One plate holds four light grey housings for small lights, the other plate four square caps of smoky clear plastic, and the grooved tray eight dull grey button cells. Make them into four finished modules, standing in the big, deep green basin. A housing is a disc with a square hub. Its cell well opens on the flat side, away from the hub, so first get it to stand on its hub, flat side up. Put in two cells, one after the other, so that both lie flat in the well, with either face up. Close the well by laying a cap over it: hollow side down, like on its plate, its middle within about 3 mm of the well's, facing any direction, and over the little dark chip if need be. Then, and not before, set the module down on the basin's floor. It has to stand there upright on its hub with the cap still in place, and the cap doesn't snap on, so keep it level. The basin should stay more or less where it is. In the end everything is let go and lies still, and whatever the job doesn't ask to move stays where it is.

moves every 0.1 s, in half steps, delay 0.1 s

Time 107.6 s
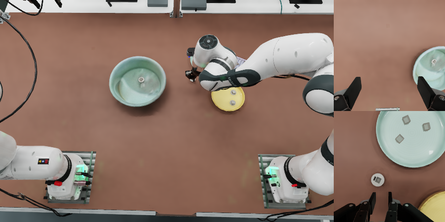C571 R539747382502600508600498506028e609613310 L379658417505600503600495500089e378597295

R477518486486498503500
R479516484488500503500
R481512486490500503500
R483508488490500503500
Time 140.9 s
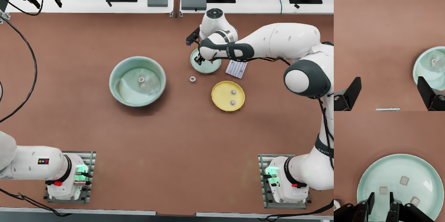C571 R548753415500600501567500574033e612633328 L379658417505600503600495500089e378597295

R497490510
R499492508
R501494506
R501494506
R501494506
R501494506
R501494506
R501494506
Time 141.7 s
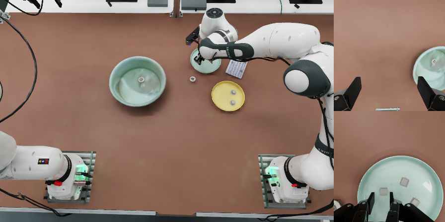C571 R547753415500600501567500574033e612633329 L379658417505600503600495500089e378597295

R499496506
R499498506
R498502504
hold
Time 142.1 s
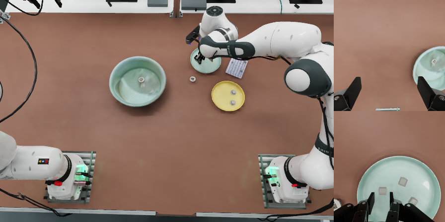C571 R548752416500600500567500575033e613634329 L379658417505600503600495500089e378597295

hold
hold
hold
hold
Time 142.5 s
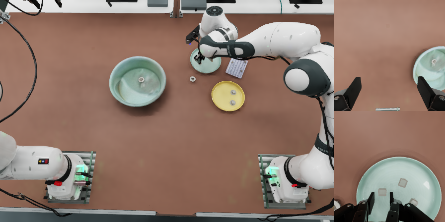C571 R547752416499600500567501575033e613634330 L379658417505600503600495500089e378597295

hold
R500508498500490498500
R498516498500482498500
R496524498500482500500
R496530498500488500500
R498528502500494502500
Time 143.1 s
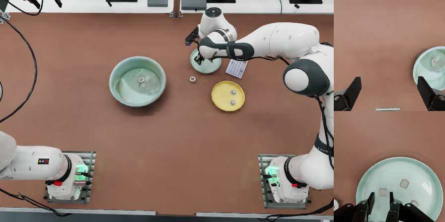C571 R547754415501600500562500578033e613635330 L379658417505600503600495500089e378597295

R495524506
R495516508
R495512508
R495506508
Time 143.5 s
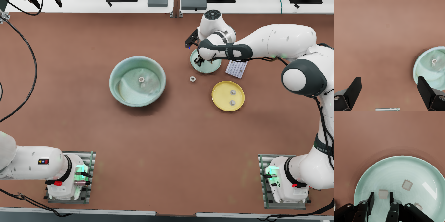C571 R548757415501600498562501579033e613637331 L379658417505600503600495500089e378597295

R495504508
R495502508
R495504508
R495504508
R497504506
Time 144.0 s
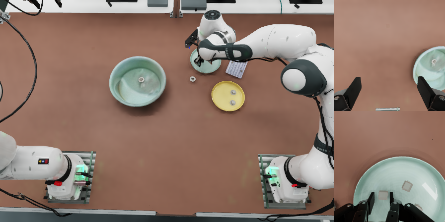C571 R547757415501600499561501579033e613637331 L379658417505600503600495500089e378597295

R497504506
R498504504
R498504504
R498504504
R498502504
R498502504
R500502504
R500502504
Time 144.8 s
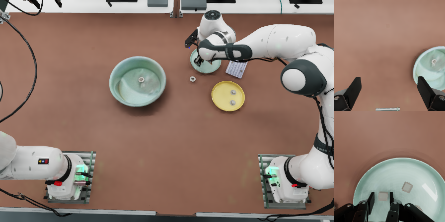C571 R547758415500600499561501579033e613637331 L379658417505600503600495500089e378597295

hold
hold
hold
hold
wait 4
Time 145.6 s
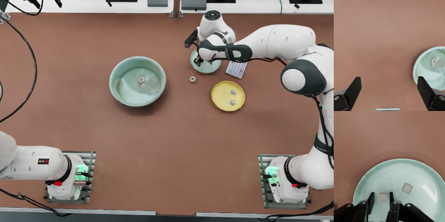C571 R547758416500600500561500580033e613637331 L379658417505600503600495500089e378597295

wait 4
R500500498500500500471
R500500498500500500471
R500500498500500500471
R500500498500500500486
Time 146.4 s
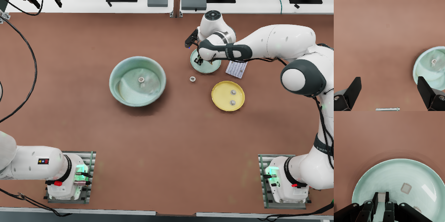C571 R547758416500600500561500580018e613637331 L379658417505600503600495500089e378597295

R500500498500500500487
R500500498500500500487
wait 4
R498480496
R498460496
R490440461
R479422428
R470432380
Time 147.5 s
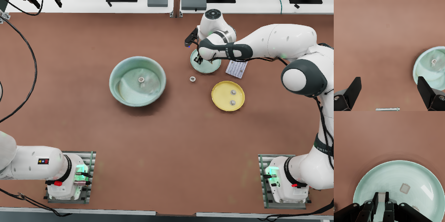C571 R546755416499600501560500580017e612635330 L379658417505600503600495500089e378597295

R465446346
R471468342
R480484353498506498490
R495498389498506498490
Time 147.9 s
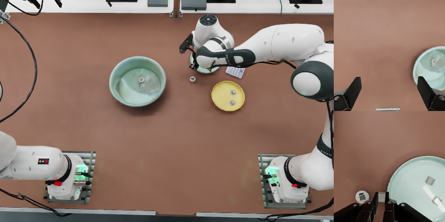C571 R538749399499600501558500581017e612626324 L379658417505600503600495500089e378597295

R504510422498506498490
R511506453498506500490
R511500475500506500490
R512492485500506500490
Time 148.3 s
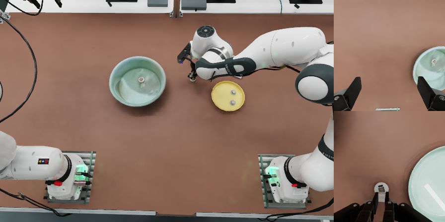C571 R537751388500600500558501581017e611621320 L379658417505600503600495500089e378597295

R511488489500506500490
R511486491500506498490
R511486489500506500490
R511486489500506500490
R511486489500506500490
R511486489500506498490
R511486489500506498490
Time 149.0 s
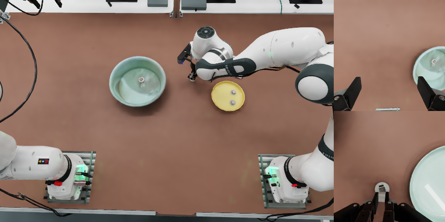C571 R537752388499600500558501581017e611621320 L379658417505600503600495500089e378597295

R509486491500506498490
R509488491
R509490491
R509492491
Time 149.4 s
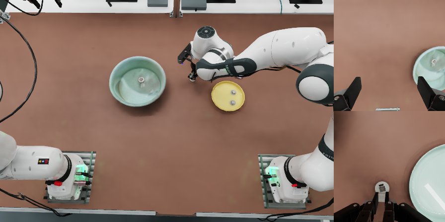C571 R537751388499600500559500581017e611621319 L379658417505600503600495500089e378597295

R509492491
R509490491
R509490491
R509490491
R509490491
R509490491
R507492493
R507494495
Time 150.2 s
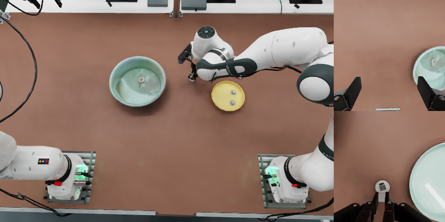C571 R537751387500600500560500580017e611620319 L379658417505600503600495500089e378597295

R504496496
hold
hold
hold
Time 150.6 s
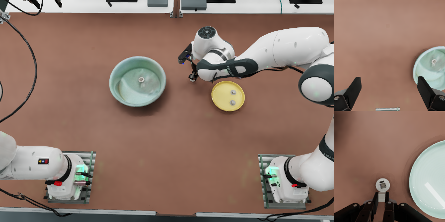C571 R538750387500600500560500580017e612620318 L379658417505600503600495500089e378597295

hold
R494508503
R487514509
R483520512
R476524516
R476528516
R476528518
R478526516
R478522516
R480520516
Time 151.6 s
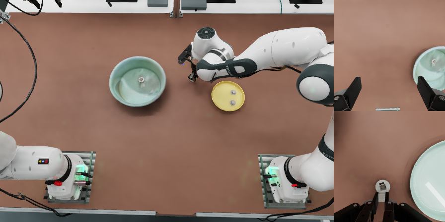C571 R537752387500600499561500579017e611621319 L379658417505600503600495500089e378597295

R481518514
R483518514
R483518514
R483518514
R483518514
R485516515
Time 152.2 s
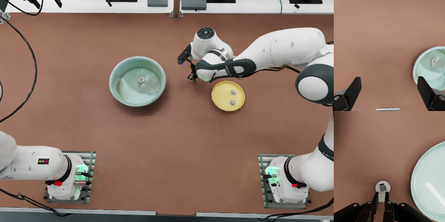C571 R537753387500600499561501579017e611622320 L379658417505600503600495500089e378597295

R489512513
R495506510
R501500506
R504496502
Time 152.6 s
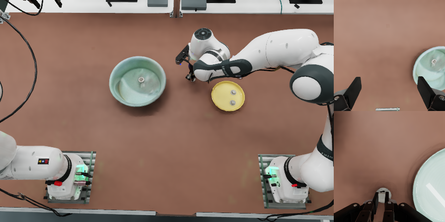C571 R534755389499600499561501579017e609624321 L379658417505600503600495500089e378597295

R506494501
R506494499
R506494497
R506494497
R504494496
R504494496
R504494498
R504494498
R504494496
R504494496
R504494496
R504494496
R504494496
R504494496
R504494496
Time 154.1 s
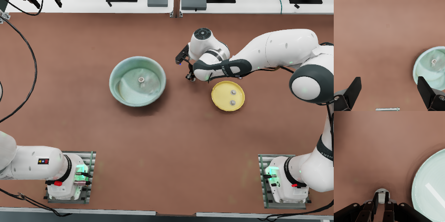C571 R535755389500600500561500580017e609625321 L379658417505600503600495500089e378597295

R502494496
R502494496
R502494496
R502496496
R502496496
R502496496
R502496496
R502496496500500500531
R502498496500500500531
R502498496500500502531
R502500496500500502521
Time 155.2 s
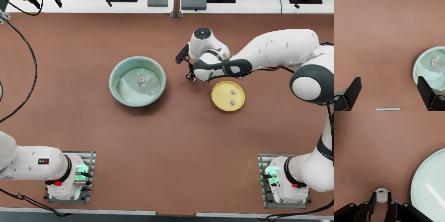C571 R535754389500600500561500580032e609624321 L379658417505600503600495500089e378597295

R503500494500500502509
R503502494
R503502494
R502502496
R502502496
R502502496
R502502496
R502502496
R500502498507500511500
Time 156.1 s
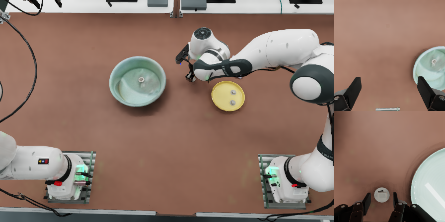C571 R535754389500600500560500580048e609624321 L379658417505600503600495500089e378597295

R498504500514500521500
R500506500519500528500
R506506497523500530500
R509504495523500530500
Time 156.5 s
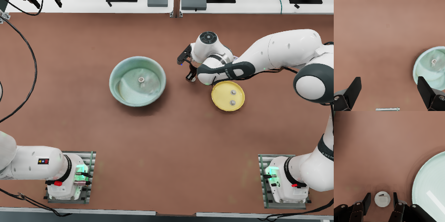C571 R533756390490599507560500580048e611622321 L379658417505600503600495500089e378597295

R509500493523500530500
R509500495523500530500
R508500499523500530500
R508502501518502520500
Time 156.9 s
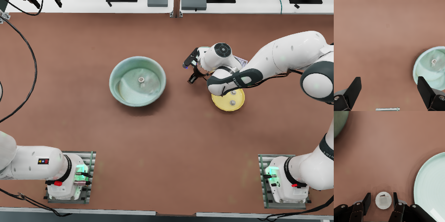C571 R533756389474595519560501580048e614620320 L379658417505600503600495500089e378597295

R510506503511502511500
R506504505
R499502508
R497502508
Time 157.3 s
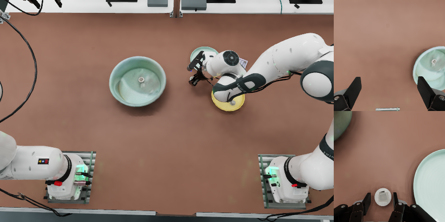C571 R534758388467591524560501580048e615620320 L379658417505600503600495500089e378597295

R497504508
R499504508
R499502508
R499502510
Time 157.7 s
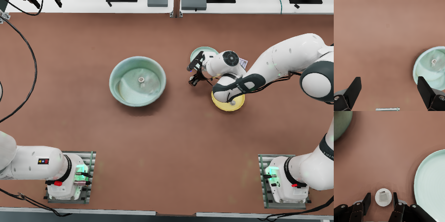C571 R534758388467591524560501580048e615620320 L379658417505600503600495500089e378597295

R499502510
R499502510
R499502510
R499502510
R497502508
R497502506
R496502504
R496502504
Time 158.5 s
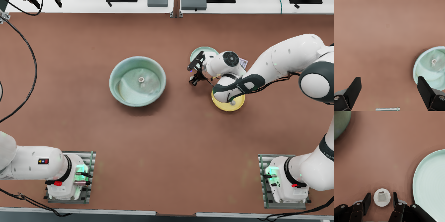C571 R534758389467591525561500580048e614620320 L379658417505600503600495500089e378597295

R497502506
R497502506
R497502506
R495502506
R496502504
R496502504
R496502504
R497502506
R497502506
R497502506
R496500504
R496500504
R496500504
R496502504
R496502504500500500473
R498502504500500500473
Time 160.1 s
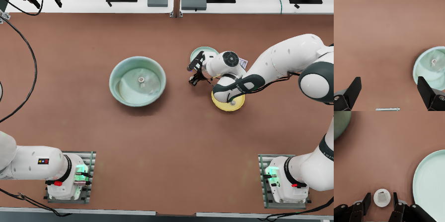C571 R534758389467591525561500580047e614620320 L379658417505600503600495500089e378597295

R498502504498500500473
R498502504498500500488
R498504502498500500488
R500504502498500500488
R500504502
R500504502
R500504502
R500504502
R500482500
R500460500
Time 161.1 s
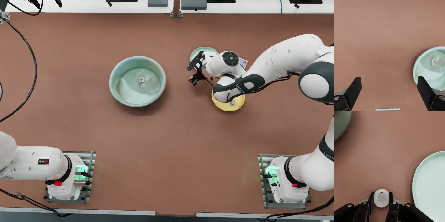C571 R534757389467591525561500580032e614620320 L379658417505600503600495500089e378597295

R486416497498498500490
R475376493
R439358482500494498490
R410358473500494496490
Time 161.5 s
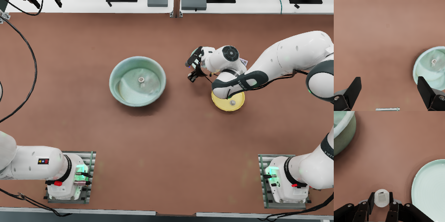C571 R530748390466591524560501580032e616617318 L379658417505600503600495500089e378597295

R375388462
R349420457
R330454455496498500490
R323478460
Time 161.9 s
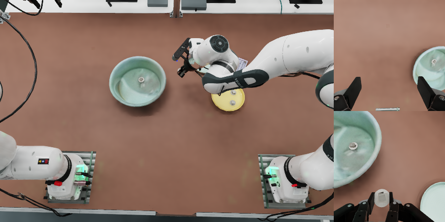C571 R513730386467591525558499581032e613612311 L379658417505600503600495500089e378597295

R318502470498496502490
R315520478
R313538484498496500490
R313548486
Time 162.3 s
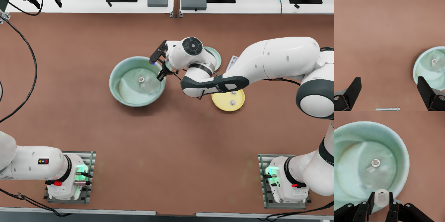C571 R487727378466591523556500583032e601618310 L379658417505600503600495500089e378597295

R320568490500496500490
R328584491
R363602499
R393612504502498500490
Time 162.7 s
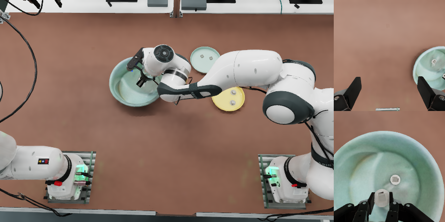C571 R463735373466592521555501584032e586635311 L379658417505600503600495500089e378597295

R431600509
R456580514504498502490
R473554513
R481536510
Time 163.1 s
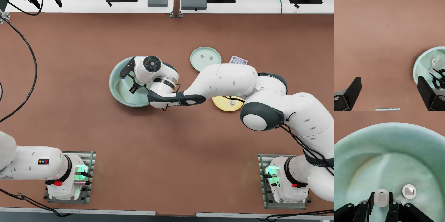C571 R454750373467592521555501584032e578652311 L379658417505600503600495500089e378597295

R483522506
R484520500504496502490
R484518498504494502490
R484520498504494500490
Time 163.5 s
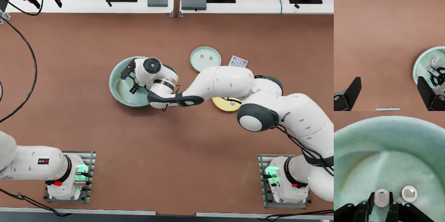C571 R454754374467592521555501583032e577657311 L379658417505600503600495500089e378597295

R484518498504494500490
R484514498504494502490
R486512499504494502490
R486510499504494502490
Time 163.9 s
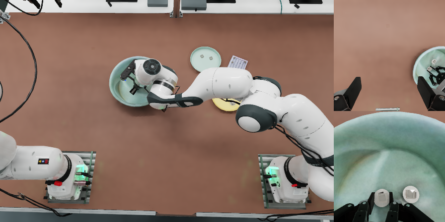C571 R454756374467592521555501583032e577658311 L379658417505600503600495500089e378597295

R486508499504494500490
R486506499504494500490
R486506499504494500490
R488506497504494500490
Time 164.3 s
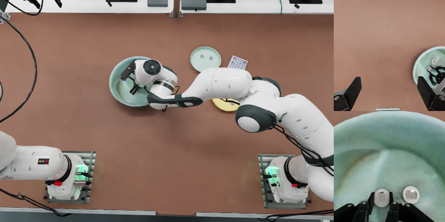C571 R454756375467592521555501583032e576659311 L379658417505600503600495500089e378597295

R488506497504494500490
R488504497504494500490
R488504497504494500490
R488504497504494500490
R488504497504494500490
R490504497
R492504499
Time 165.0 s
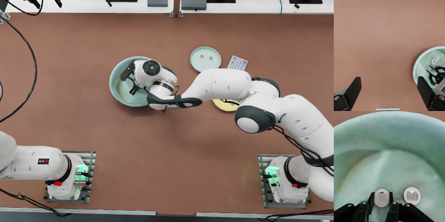C571 R453757374467592522554500584032e576659311 L379658417505600503600495500089e378597295

R496502500
hold
hold
hold
R500502502500500502518
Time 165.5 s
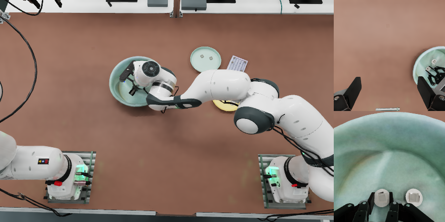C571 R452757374466591522554499584032e576660310 L379658417505600503600495500089e378597295

R500502500500500502518
R500502500498500500518
R500502498498500500510
hold
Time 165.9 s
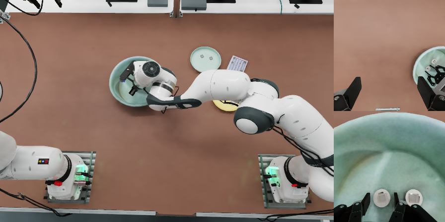C571 R452757374466591522553499585050e576660310 L379658417505600503600495500089e378597295

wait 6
R500478498
R500456498
R512414497500496502500
R525378492500490502500
R576362487500484504500
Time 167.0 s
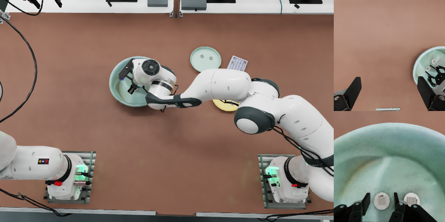C571 R450752376464590523553499585050e577657311 L379658417505600503600495500089e378597295

R626360482500480504500
R677388475500478504484
R714416465500474504484
R738446453499472506485
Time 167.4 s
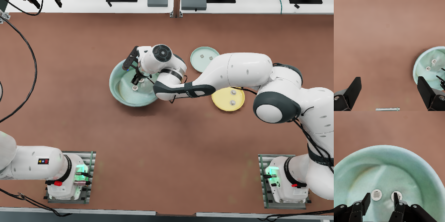C571 R460732379457588522544499590042e588639314 L379658417505600503600495500089e378597295

R744466446501470506500
R745482444501468508500
R741490443503468508500
R735496445503468510500
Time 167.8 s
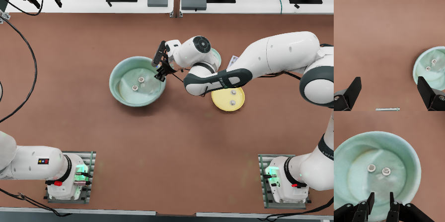C571 R489725378449584515530501595034e612620318 L379658417505600503600495500089e378597295

R724502448503468510500
R665504452503476506500
R658506451503476510500
R652506449501472514500
